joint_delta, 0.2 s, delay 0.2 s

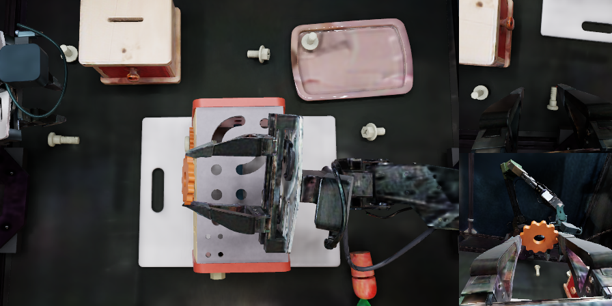R joints -3 3 39 -4 -53 -13, 20 45 292, 2 98 19, 96 -7 26, 49. L joints 59 -31 57 -27 51 66, 152 284 110, 3 -46 -89, -99 -14 4, 43. Camera 1 4 698, 12 1 -99, 0 -100 -1

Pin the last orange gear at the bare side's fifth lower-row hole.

R500500500500500500458 L622527525516600636499
